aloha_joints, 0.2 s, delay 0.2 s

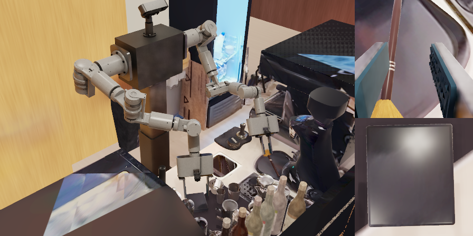R joints -15 96 2 -37 53 76 82, 596 -231 63, 35 -24 -91, -56 -83 0, 94. L joints 45 99 -73 -66 -13 69 10, 637 239 76, 58 -33 -74, -49 -87 0, 30. Torso joints 340. Base. Camera 1408 -1080 1282, -61 55 -56, 67 74 0
[0.791, 1.722, -1.281, -1.148, -0.229, 1.208, 0.167, 0.32, -0.253, 1.668, 0.041, -0.649, 0.924, 1.333, 1.437, 1.00, 0.340, 0.000, 0.000, 0.000]

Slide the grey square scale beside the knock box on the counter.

[0.791, 1.722, -1.281, -1.148, -0.229, 1.208, 0.167, 0.32, -0.290, 1.687, 0.040, -0.583, 0.905, 1.275, 1.401, 1.00, 0.340, 0.000, 0.000, 0.000]
